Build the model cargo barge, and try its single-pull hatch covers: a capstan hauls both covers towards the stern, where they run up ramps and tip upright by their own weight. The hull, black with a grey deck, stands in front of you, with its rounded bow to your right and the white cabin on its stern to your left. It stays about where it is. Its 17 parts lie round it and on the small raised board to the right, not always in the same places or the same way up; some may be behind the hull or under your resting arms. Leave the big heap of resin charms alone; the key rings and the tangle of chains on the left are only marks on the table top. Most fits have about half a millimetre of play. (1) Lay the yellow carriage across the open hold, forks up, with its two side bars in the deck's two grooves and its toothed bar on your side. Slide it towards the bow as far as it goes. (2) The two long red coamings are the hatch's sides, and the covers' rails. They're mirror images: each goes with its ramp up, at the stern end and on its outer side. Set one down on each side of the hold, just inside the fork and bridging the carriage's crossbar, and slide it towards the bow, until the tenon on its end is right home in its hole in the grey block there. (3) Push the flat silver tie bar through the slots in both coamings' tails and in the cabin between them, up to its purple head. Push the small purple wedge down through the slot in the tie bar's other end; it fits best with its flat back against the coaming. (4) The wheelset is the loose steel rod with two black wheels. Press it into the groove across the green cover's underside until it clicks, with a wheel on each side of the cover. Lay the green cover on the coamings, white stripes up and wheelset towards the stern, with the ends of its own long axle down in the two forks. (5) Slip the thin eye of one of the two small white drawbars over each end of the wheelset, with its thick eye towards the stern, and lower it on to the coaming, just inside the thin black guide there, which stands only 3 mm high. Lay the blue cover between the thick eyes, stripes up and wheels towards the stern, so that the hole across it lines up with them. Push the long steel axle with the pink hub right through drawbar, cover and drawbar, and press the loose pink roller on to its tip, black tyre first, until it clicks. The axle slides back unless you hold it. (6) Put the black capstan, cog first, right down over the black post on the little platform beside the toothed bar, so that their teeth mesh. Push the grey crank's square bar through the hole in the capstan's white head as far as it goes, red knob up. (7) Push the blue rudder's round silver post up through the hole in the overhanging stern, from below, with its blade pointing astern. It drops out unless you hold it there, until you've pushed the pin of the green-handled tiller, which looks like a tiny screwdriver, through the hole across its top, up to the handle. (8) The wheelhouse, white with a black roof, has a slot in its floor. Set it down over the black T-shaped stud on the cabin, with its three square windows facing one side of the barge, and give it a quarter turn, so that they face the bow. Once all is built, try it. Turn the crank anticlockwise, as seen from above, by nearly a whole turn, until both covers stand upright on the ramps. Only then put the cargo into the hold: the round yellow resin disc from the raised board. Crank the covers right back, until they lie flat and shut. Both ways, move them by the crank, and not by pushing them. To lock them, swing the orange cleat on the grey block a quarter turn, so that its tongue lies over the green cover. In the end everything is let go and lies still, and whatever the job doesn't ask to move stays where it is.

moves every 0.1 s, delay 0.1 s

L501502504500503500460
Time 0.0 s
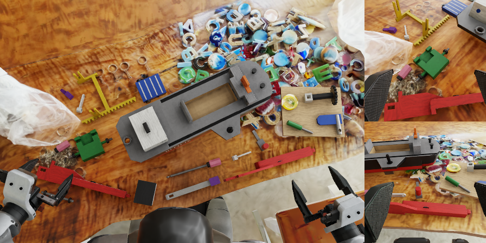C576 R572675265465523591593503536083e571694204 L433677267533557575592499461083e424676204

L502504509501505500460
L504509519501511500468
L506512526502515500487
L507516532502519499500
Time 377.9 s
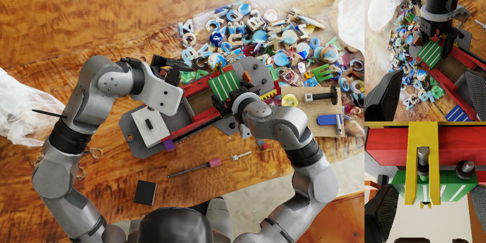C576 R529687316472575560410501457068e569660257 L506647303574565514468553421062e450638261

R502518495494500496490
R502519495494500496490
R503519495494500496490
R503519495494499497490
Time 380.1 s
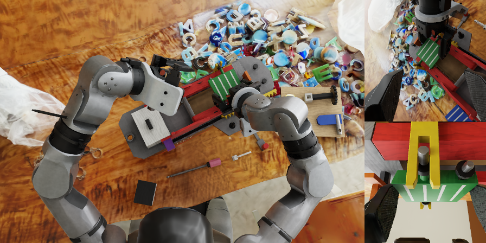C576 R530686316475581553410501456068e565656260 L506647303574565514468553421062e450638261

R501502498495500497490
R501503498496500499490
R501502499
hold
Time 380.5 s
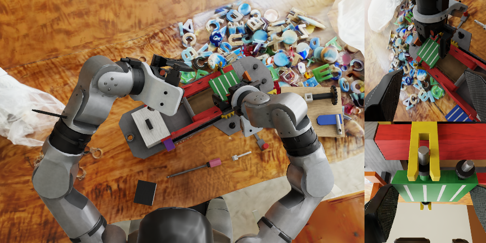C576 R530686315476583550410501456068e564653260 L506647303574565514468553421062e450638261

hold
hold
hold
hold
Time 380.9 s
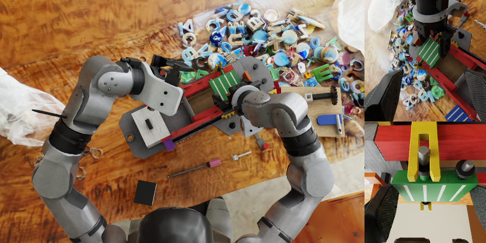C576 R530686315476584549410500456068e564653260 L506647303574565514468553421062e450638261

hold
hold
L498502494500497498460
L497504488500495497460
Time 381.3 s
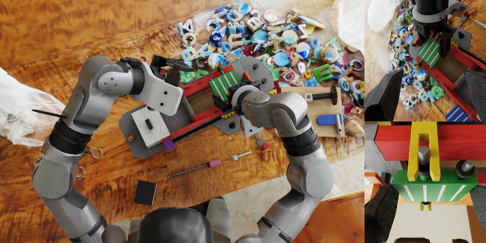C576 R530686315476584549410501456068e563653260 L506647303575565515470553421048e448638259

L496509477500492493460
L500513470501490491473
L502518467501486489487
L508522466501486489500
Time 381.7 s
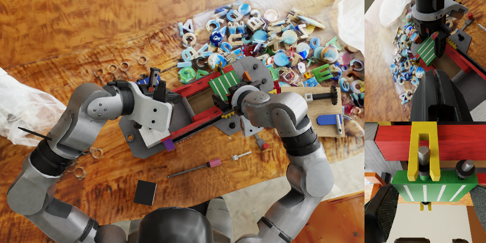C576 R530686315476584549410501456068e563653260 L503650295579556527488557419000e438640252

L512527471502484490500
L514529475503484491500
L519531482507483494500
L522533485509484496500
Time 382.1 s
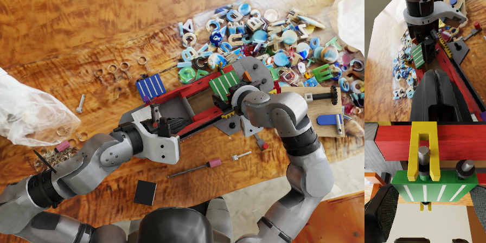C576 R530686315476584549410501456068e563653260 L508659286577544546512561422000e433642247

L514523493507489498500e511499517
L515522499508491500500e520500526
L519521506512490500500
L523520502512493502500
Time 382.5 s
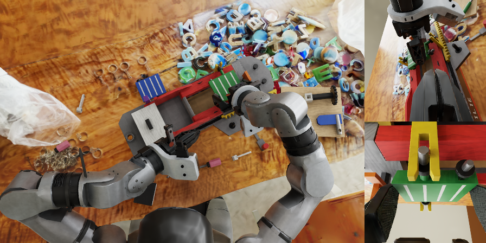C576 R530686315476584549410501456068e563653260 L516669283572538558519569430000e440642255

L519519510512492501500
L519519516512493502500
L521519518512494502500
L512508516510495500500
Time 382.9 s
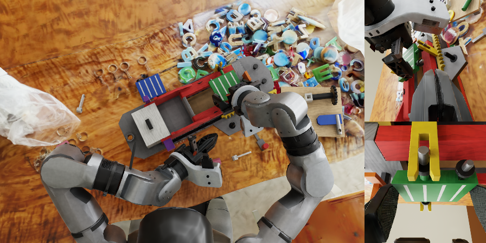C576 R530686315476584549410501456068e563653260 L525677285568533566520578441000e454642265

L509505516507496500500
L508504516506497500500
L510506514505498500500e512514509
L508504513505498500500e509513507
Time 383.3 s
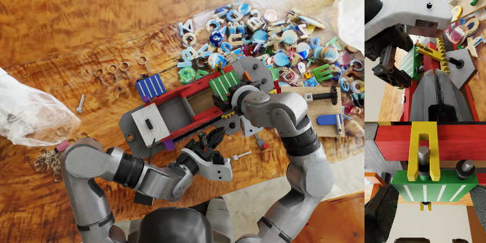C576 R530686315476584549410501456068e563653260 L528680289565530570521582446000e461645268

L507501510505499500500
L507498508505500499500
L504499507503500499500
L503500507
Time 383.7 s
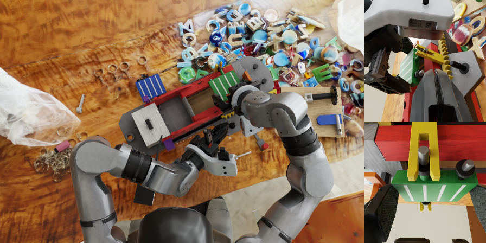C576 R530686315476584549410501456068e563653260 L530681292564527572521583449000e463648270

L503500507
L503501507
L502500505
L502499503
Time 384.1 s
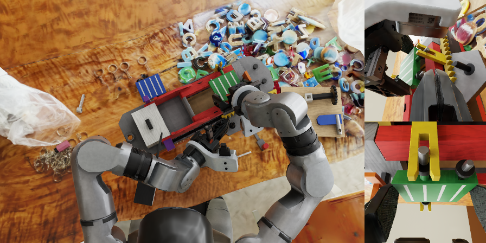C576 R530686315476584549410501456068e563653260 L531682294564527572521583449000e463649270

L502499502
L502499501
L502499501
L501498501
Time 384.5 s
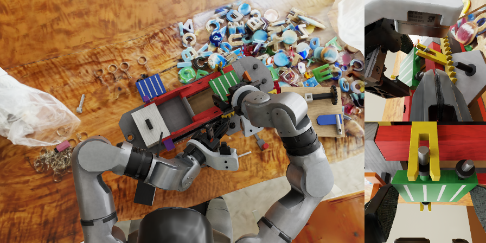C576 R530686315476584549410501456068e563653260 L531682295564527572521584449000e463649270

L501498501
hold
L501498500
hold
hold
L501498500
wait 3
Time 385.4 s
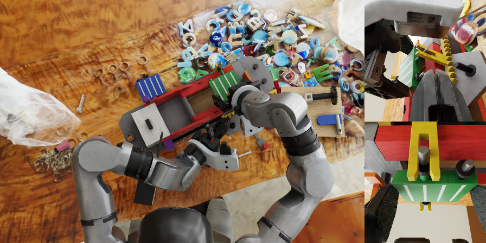C576 R530686315476584549410501456068e563653260 L531682295564527572521584450000e463650270

hold
hold
hold
L501500502
L501501504
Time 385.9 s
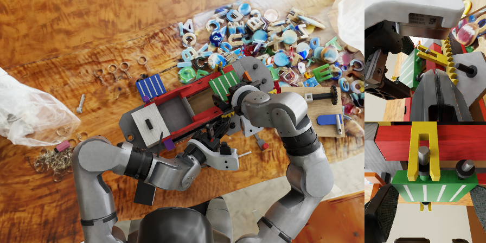C576 R530686315476584549410501456068e563653260 L531681295565526572521584450000e463650271

L502502509
L503503512
L502503510
L501502509501499500500
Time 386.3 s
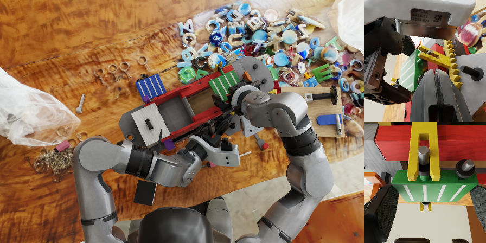C576 R530686315476584549410501456068e563653260 L532682298565526572522584450000e463651271

L500502508
L500502508
L498501507
L497501507
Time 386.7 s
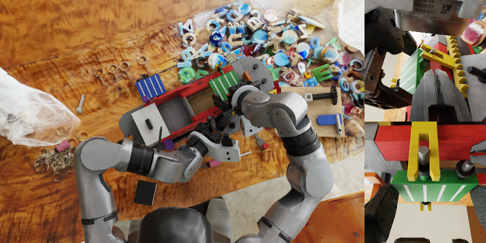C576 R530686315476584549410501456068e563653260 L533683300565525572522584451000e463651271

L497501507
L497500506
L497500505
L497500505
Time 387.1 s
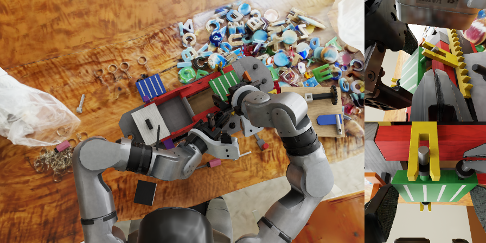C576 R530686315476584549410501456068e563653260 L532683301565525572522584450000e463651271

L497500505
L497500504
L497500503
L498500502
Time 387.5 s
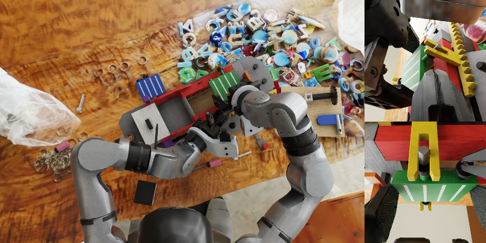C576 R530686315476584549410501456068e563653260 L532683302565525572522584451000e462651271

L499501502
L499500502
L498500502
L498501501
L498501501
L498501502
L498501502
L498500501
L498501501
L498501501
L498501502
L498501502
L497500503
L497500504
L497500505
L496500505
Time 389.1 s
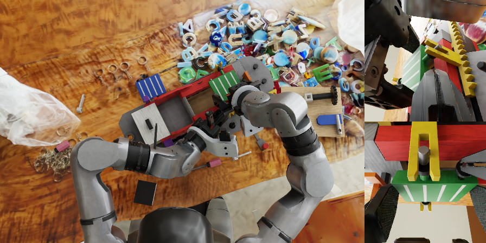C576 R530686315476584549410501456068e563653260 L532683302565525571522584450000e462652271

L496500505
L498500503
L499500502
L499500502
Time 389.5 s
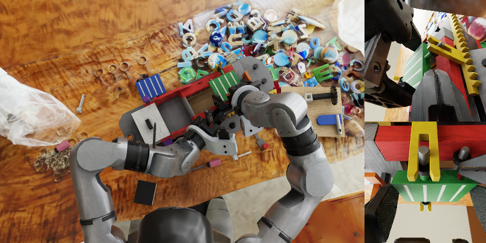C576 R530686315476584549410501456068e563653260 L531683303565525572522584451000e461651271

hold
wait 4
R500499500 L499500499
R500498500 L499500497
R500498500 L500500495
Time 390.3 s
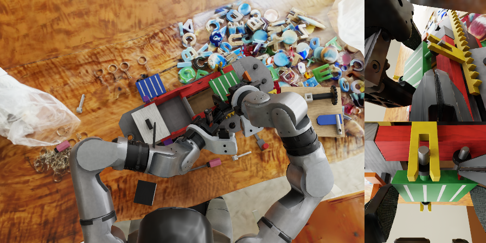C576 R530686315476584549410501456068e563653260 L531683303564525572522584451000e462651271

R500498500 L500500492
R500498500 L501500492500500501500
R500498500e501492497 L502500492502502503500
R501498500e501491496 L503500493504502505500
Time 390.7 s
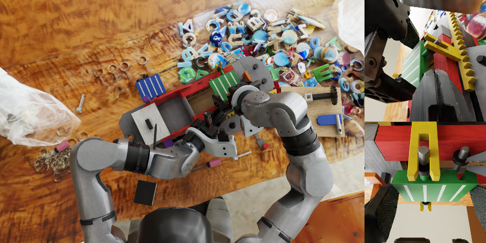C576 R530686315477584549410501456068e563652260 L531683302564526573521585451000e462651271

R501498501 L503500494505502505500
L503502495507502508500
L502503496509502510500
L502503497508502510500
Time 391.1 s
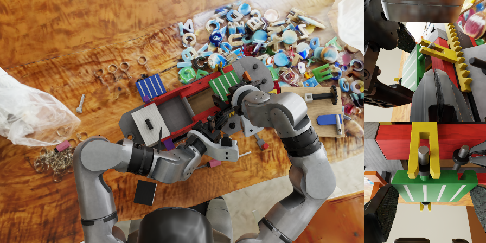C576 R530686315477584549410501456068e563651260 L532683300563526573513589457000e465650271

L501503499509502510500
L501503499510503511500
L501502499509503510500
Re501493497 L501503499509502511500
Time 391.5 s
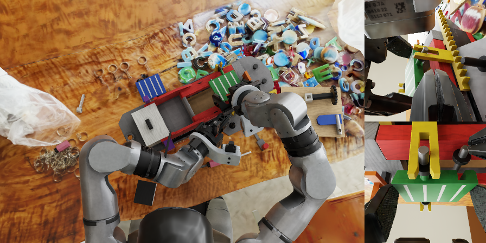C576 R530686315477584549410501456068e564650259 L532684300563526574501594466000e468648270

Re501493497 L502504499510502512500
L501504499508502510500e508502500
R501502500 L500502502507501507500e504503501
L500501503506501506500
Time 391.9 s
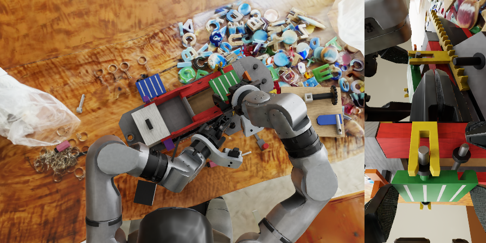C576 R530685315477584549410501456068e564649259 L533685299562526574489596475000e471647270

L502500501504501504500
L501500502502500502500
hold
hold
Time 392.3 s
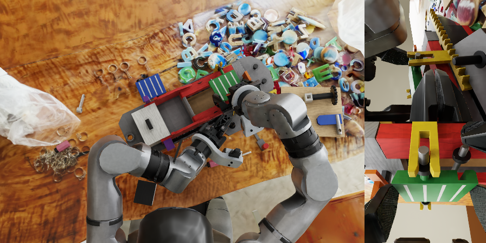C576 R530685315476584549410501456068e564649259 L533685299561526575486597478000e472647270

hold
hold
L499500502
L498500503
L498500504
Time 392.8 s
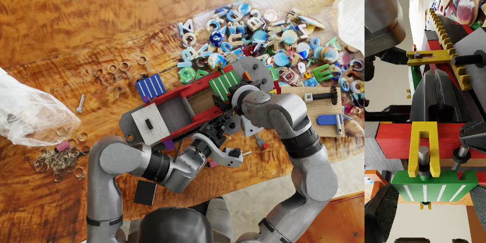C576 R530685315476584549410501456068e564649259 L533686300561526574486596478000e472647270

L497499505
L497499506
L497499506
L497499506
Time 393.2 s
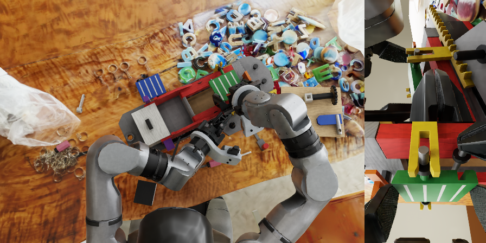C576 R530685315476584549410501456068e564649259 L533686301561526575486597478000e471647270

L497499505
L498499504
L499499502
hold
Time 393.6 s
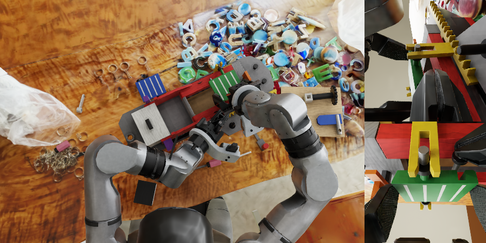C576 R530685315476584549410501456068e564649259 L532686302561526575486597478000e470647270

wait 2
L499499502
L499499502
L499500502
L498500503
L498499503
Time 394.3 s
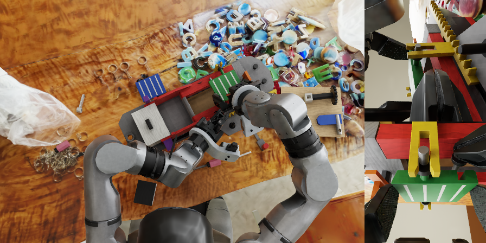C576 R530685315476584549410501456068e564649259 L532686303562526574486597478000e470647270

L498499503
L498500502
L498499502
L498499503
L498500503
L498500502
L498499502
L498499502
L498500502
L498500502
L498499502
L498499503
L497499503
L497499504
L497499504
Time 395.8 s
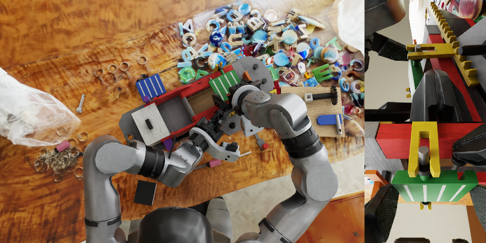C576 R530685315476584549410501456068e564649259 L532686303562526574486596477000e470647270

L497499504
L496499504
L496499504
L497499504
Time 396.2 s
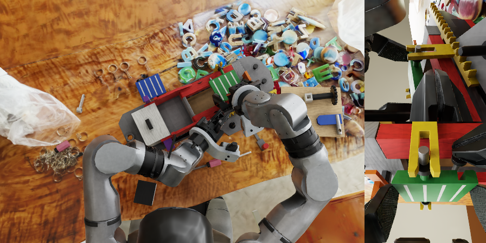C576 R530685315476584549410501456068e564649259 L532686303563526573486596477000e470647270

L497499504
L497499504
L496499504
L496499504
L497499504
L497499504
L497499504
L497499504
L497499503
L498499501
L500499498
L501499495500499500500
L499497490
L498495486499502499500
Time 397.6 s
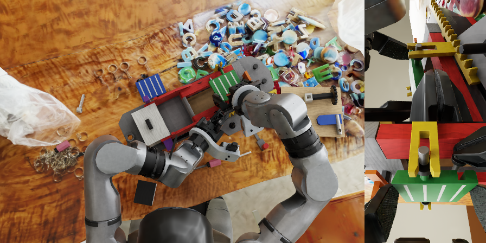C576 R530685315476584549410501456068e564649259 L531685303560526575486597478000e469647270

L494493482498503499500
L491491482
L492493484
L496497486
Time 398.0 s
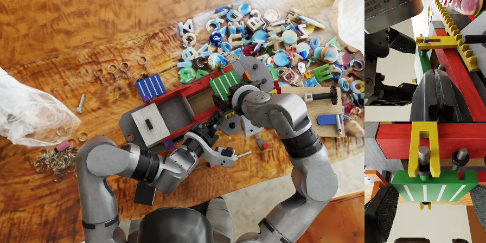C576 R530685315476584549410501456068e564649259 L528682299561526575486597478000e467644269

L499499490
L500500493
L501500495
L502500495
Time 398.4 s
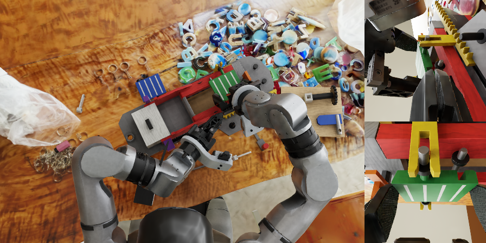C576 R530685315476584549410501456068e564649259 L527681297562526574486597478000e466643268

L503501495
L503501495
L503501495
L503502495
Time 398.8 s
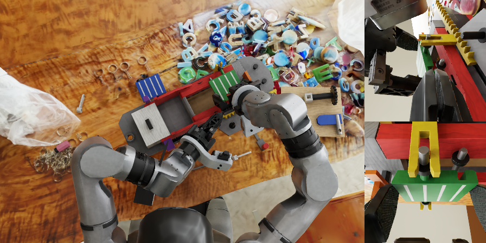C576 R530685315476584549410501456068e564649259 L527681297562526575486597478000e465643268

L503502495
L503501495
L503502495
L503502495
L503502495
L503502495
R500501500 L503502495
R501501499 L503502495
R501502499 L502501496
R501502500 L501501498
R501503500
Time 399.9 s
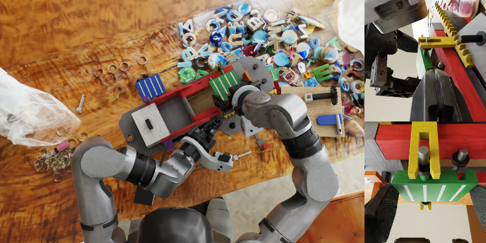C576 R530686315476583550410500456068e564649259 L528681296562526574486596478000e466643268

R501504500
R501503500
hold
hold
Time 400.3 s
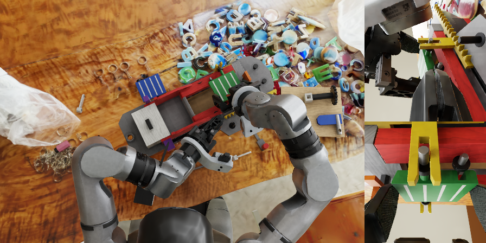C576 R530686315476583549410500456068e564650259 L528681296563526573486596477000e466643268

hold
R501501500
R501503500
R501504500
R501504500
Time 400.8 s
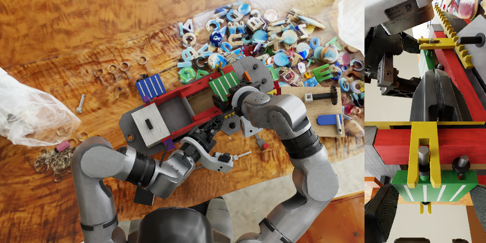C576 R530687315475583549410500456068e565650258 L528681296563526573486596477000e466643268

R501504500
R501505500
R501507501
R501508501
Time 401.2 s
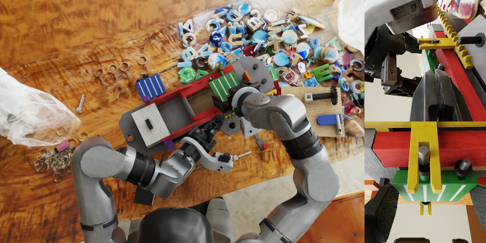C576 R530688315475583550410500456068e565651258 L528681296563526573486596477000e466643268

R501506500
R501502500
R501502500
R501503500
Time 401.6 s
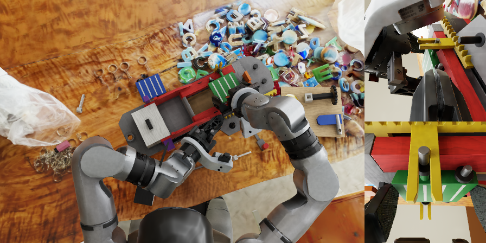C576 R530689315475583550411500455068e565651258 L528681296563526573486596477000e466643268

R501503500
R501502500
R501503500
R501503500
R501502500
R501503500
R501503500
R501502500
R501502500
R501502501
R501501501
hold
R501500501
R501500502
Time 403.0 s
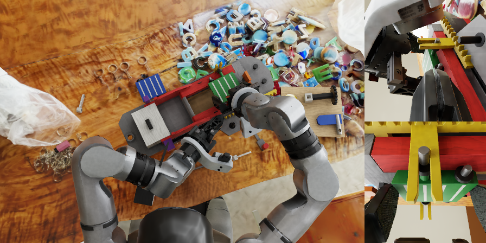C576 R530689315475583549410500455068e565651259 L528681296563526573486596477000e466643268

R500500503
R500500503
R501500503
R501500502
